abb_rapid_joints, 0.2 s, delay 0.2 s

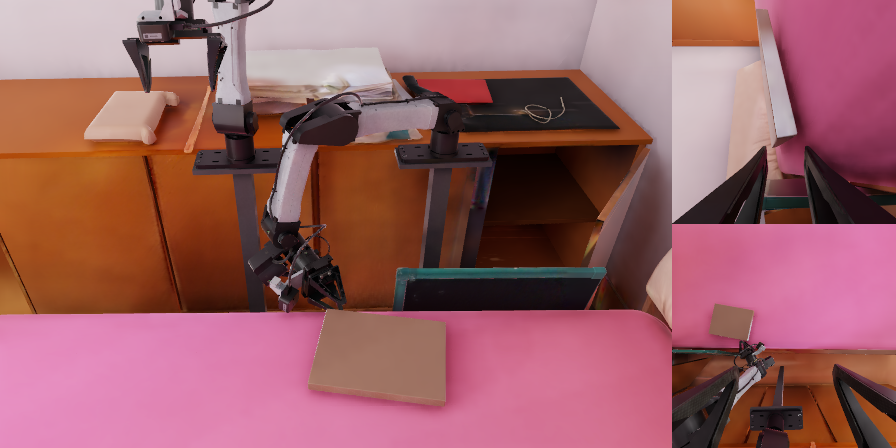R joints -13 77 98 -84 -6 -11, 274 -273 504, 46 1 -89, -1 -100 -1, 98. L joints -65 172 100 -44 -75 -26, 297 -27 33, 83 51 -23, -21 -9 -97, 40. Camera 1131 -75 855, -80 4 -59, 5 100 0
T_ROB_R: MoveAbsJ [-13.1,77.1,97.8,-84.0,-6.4,-10.8], vmax, fine, tool0;
T_ROB_R: g_MoveTo 98.2;
T_ROB_L: MoveAbsJ [-65.2,172.5,99.6,-44.5,-75.0,-26.5], vmax, fine, tool0;
T_ROB_L: g_MoveTo 39.6;

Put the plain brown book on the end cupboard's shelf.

T_ROB_L: MoveAbsJ [-65.6,174.6,103.1,-51.8,-76.5,-33.1], vmax, fine, tool0;
T_ROB_L: g_MoveTo 40.0;
